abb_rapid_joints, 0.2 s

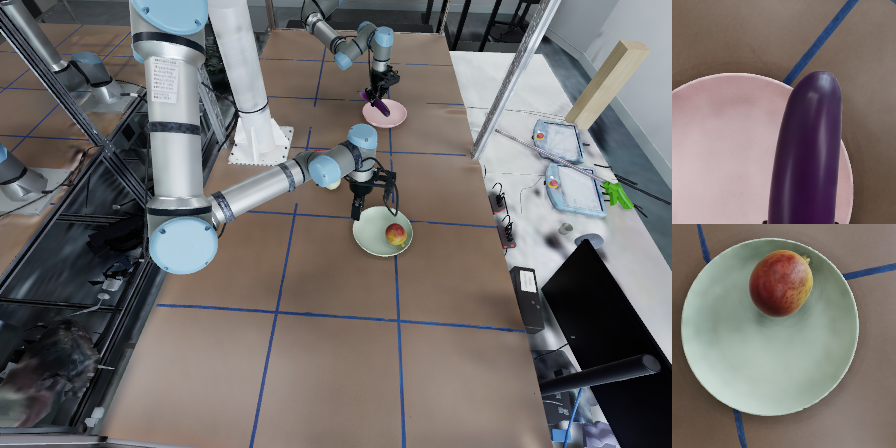R joints 56 -89 114 -86 124 54, 451 -496 171, 0 0 -100, -19 -98 0, 87. L joints -43 -124 -91 -93 -119 -6, 525 222 102, 0 0 -100, -79 -61 0, 39. Camera 413 -1133 994, -4 57 -82, 100 6 0
T_ROB_R: MoveAbsJ [56.2,-89.5,114.2,-85.6,124.4,54.4], vmax, fine, tool0;
T_ROB_R: g_MoveTo 87.0;
T_ROB_L: MoveAbsJ [-43.4,-124.1,-90.6,-92.7,-119.4,-5.7], vmax, fine, tool0;
T_ROB_L: g_MoveTo 38.7;

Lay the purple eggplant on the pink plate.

T_ROB_R: g_MoveTo 87.6;
T_ROB_L: MoveAbsJ [-48.6,-124.9,-79.5,-100.4,-122.4,-0.8], vmax, fine, tool0;
T_ROB_L: g_MoveTo 0.0;
